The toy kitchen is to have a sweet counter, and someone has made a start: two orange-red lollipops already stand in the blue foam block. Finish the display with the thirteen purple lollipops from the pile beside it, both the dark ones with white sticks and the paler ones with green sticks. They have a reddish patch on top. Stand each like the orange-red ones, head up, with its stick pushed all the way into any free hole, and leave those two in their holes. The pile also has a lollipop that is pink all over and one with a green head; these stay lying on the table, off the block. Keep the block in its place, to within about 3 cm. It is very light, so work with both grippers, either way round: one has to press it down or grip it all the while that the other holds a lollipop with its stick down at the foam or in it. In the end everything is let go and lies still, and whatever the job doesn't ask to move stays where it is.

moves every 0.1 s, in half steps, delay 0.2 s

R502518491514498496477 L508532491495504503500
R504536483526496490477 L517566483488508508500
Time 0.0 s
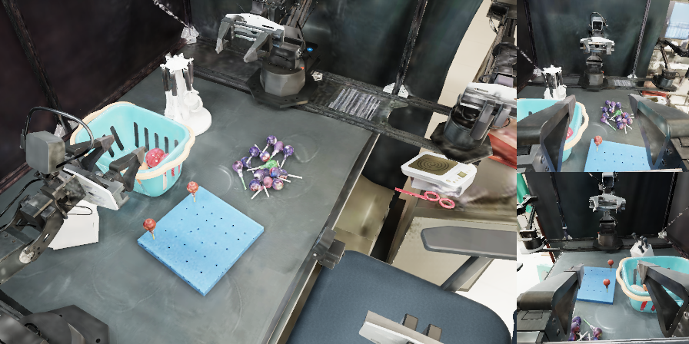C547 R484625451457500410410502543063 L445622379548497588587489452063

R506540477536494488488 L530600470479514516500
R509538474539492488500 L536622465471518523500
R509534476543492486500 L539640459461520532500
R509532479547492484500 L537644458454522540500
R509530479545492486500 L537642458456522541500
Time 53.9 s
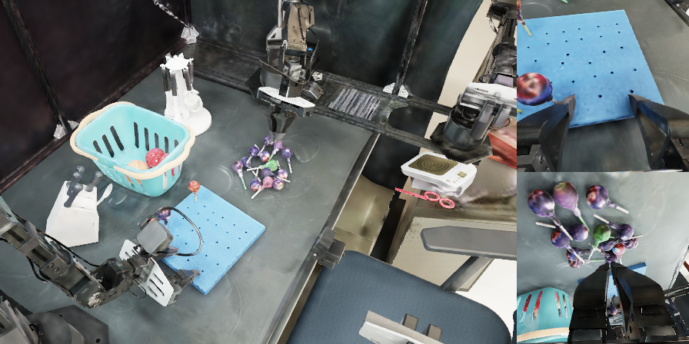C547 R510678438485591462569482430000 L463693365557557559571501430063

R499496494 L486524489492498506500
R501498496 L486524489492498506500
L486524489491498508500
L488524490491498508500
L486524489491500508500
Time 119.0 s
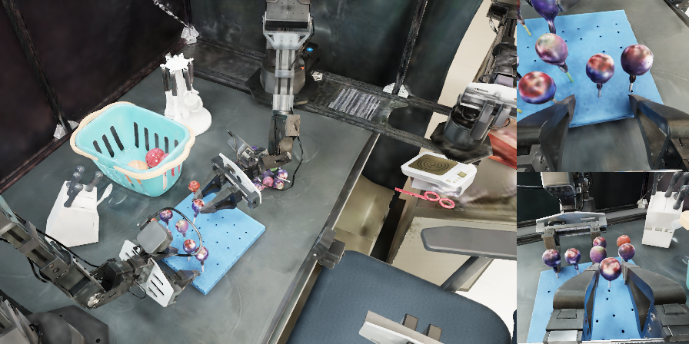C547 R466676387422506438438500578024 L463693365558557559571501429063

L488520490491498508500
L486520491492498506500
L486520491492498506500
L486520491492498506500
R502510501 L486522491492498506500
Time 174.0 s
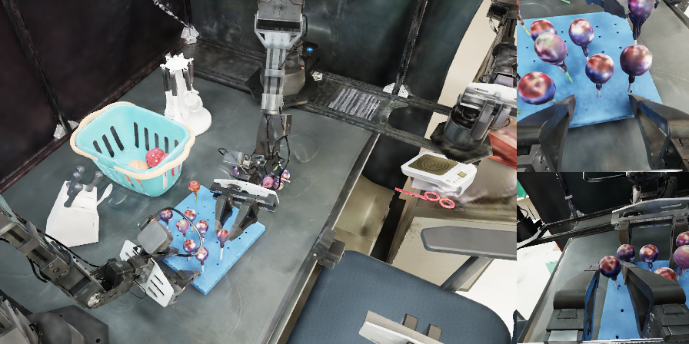C547 R482677368461509409411521540023 L464693365558557559571501429063

R491482492492502501490 L485520490492498506500
R491492492492502501490 L486518491491498508500
R494496495 L486516491492498506500
R493490496 L485520493492496506500
R494484495 L488522493492498506500
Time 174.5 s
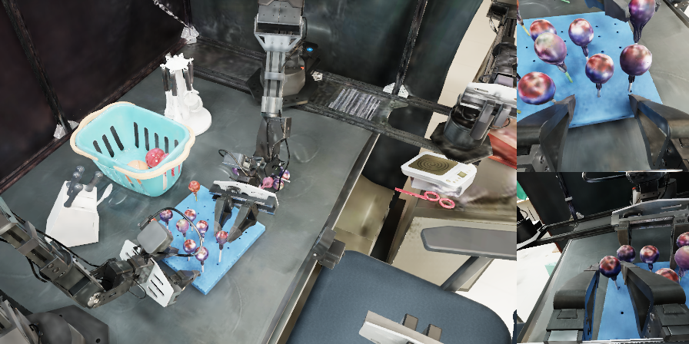C547 R481677367460507409411520541023 L464693365558557558570501429063

R493484496 L488524493492498506500
R493482496 L485524493492496506500
R494482495 L486524491492498506500
R495484496 L485520493492498506500
R497490497 L485520493492496506500
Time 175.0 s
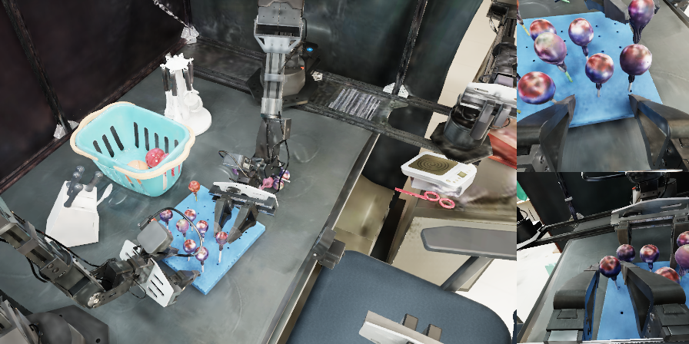C547 R481677367460507409411521540023 L464693365558557558571501429063

R497492500 L485520493492496506500
R497492500 L488518493492498506500
L485520493492496506500
R500494500 L487520494492498506500
R500494500 L485522493492498506500
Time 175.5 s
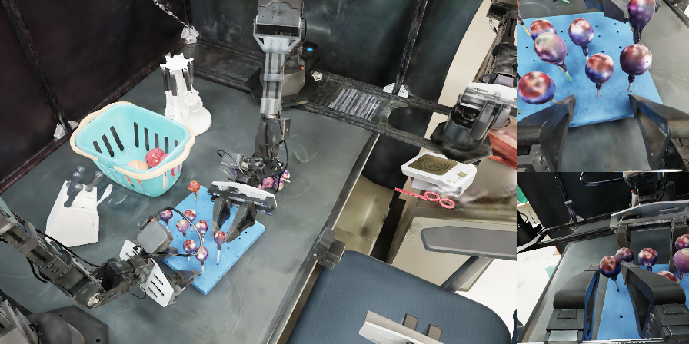C547 R480676367460506409411521541023 L464693365558557558571501429063

R500494500 L486522491492498506500
R500494500 L485522493492496506500
R500496500 L486522491492496506500
R501496498 L485522493492498506500
L486524491492498506500
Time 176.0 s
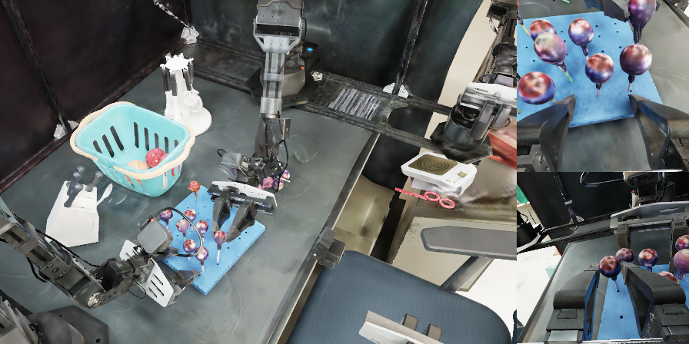C547 R480676367460506409411521541023 L464693365558557558571501429063

L486524491492498506500
L485522493492496506500
L485520493492496506500
L485520493492498506500
R501502496 L486520491492498506500
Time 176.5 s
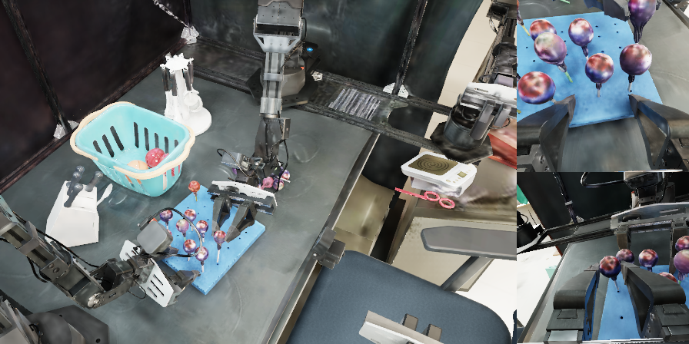C547 R480676367460505409411521540023 L464693365558557559571501429063

R501506493 L486520491492498506500
R499508494 L486520491492498506500
R500518497 L485518493492496506500
R502522501 L486518491492496506500
R502524501 L486520491492498506500
R502524501 L485522493492498506500
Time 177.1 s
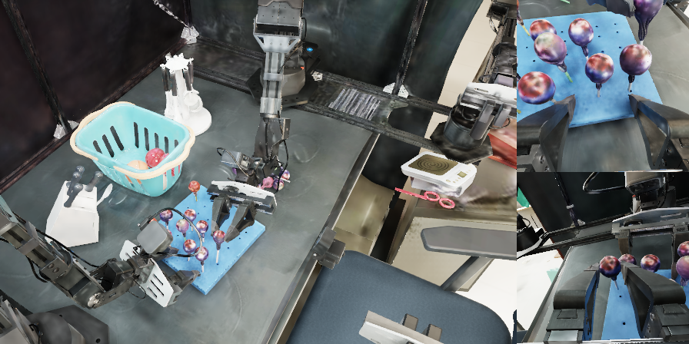C547 R480674366460504409411522540023 L464693365558557559571501429063

R502524501 L485524493492498506500
R499522502 L486526491492498506500
R502522501 L486524491492496506500
R502516501 L486522491492496506500
R500510500 L485522493491498508500
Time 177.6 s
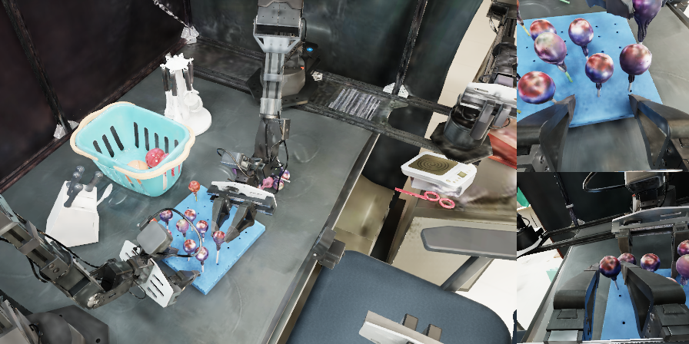C547 R480675366460504409411522540023 L464693365558556559570501429063

R501506498 L485522493491498508500
R501504498 L488522493491498508500
L486520491492498506500
L486520491492498506500
L485518493492498506500
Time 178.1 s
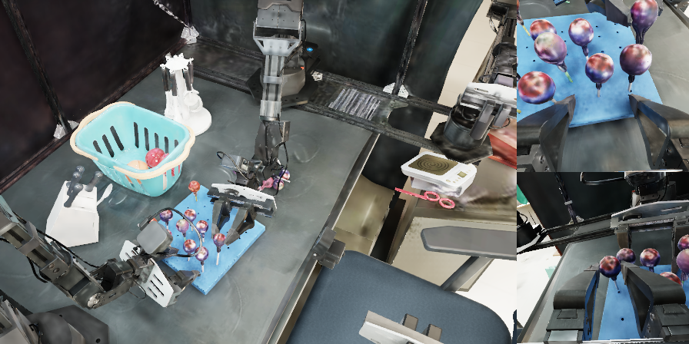C547 R480677366460505409411521540023 L464693365558557559571501429063

R499504502 L486518491492498506500
L485520490492498506500
L487520494492496506500
L485524493492496506500
L486526491492498506500
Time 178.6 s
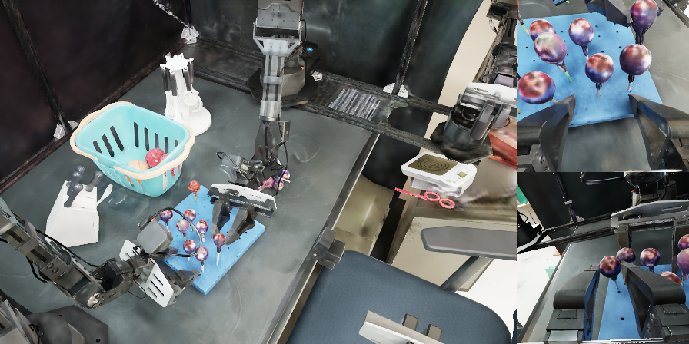C547 R480677366460505409411521540023 L464693365558557558570501429063

L487526494492498506500
L485522493492496506500
L486522491491496508500
L488520493491498508500
L485520493491498508500
L485520493492498506500
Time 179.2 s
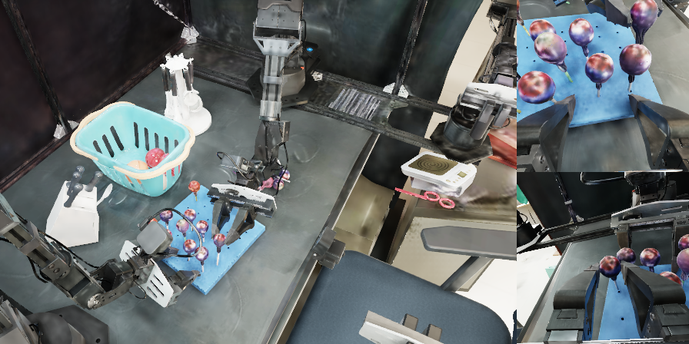C547 R480677366460505409411521540023 L464693365558557559571501429063

L485520493492498506500
L488518493492498506500
R502504501 L486520491492496506500
R500506503 L486522491492496506500
R500510503 L485522493492498506500
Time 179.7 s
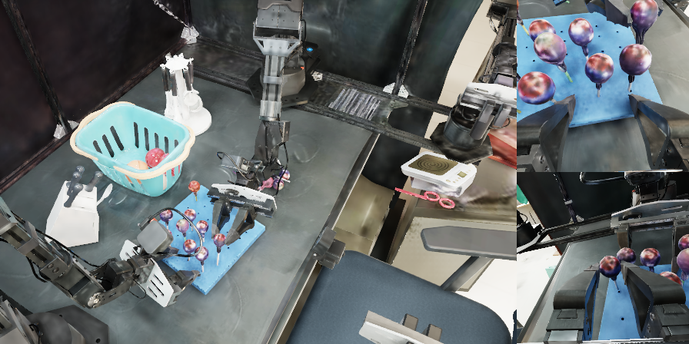C547 R480677366460505409411521540023 L464693365558557558570501429063

R500512503503500500490 L486524491492498506500
R501508506 L486524491492498506500
R501504508503500497490 L486522491492498506500
R499502507 L485520493492496506500
R501504506 L485520493492496506500
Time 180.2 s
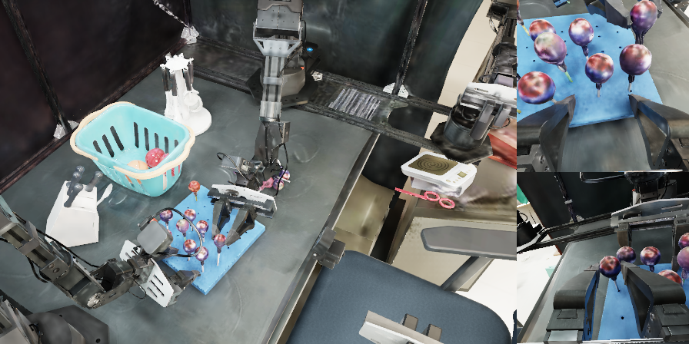C547 R480677366460505409411522540023 L464693365558557559571501429063

R502508501507500498490 L486518491492498506500
R498512499509502495490 L485518493492498506500
R494514492519504490490 L485520493492498506500
R493520486527504486490 L488522493492498506500
R493528486530506486490 L485522493492496506500
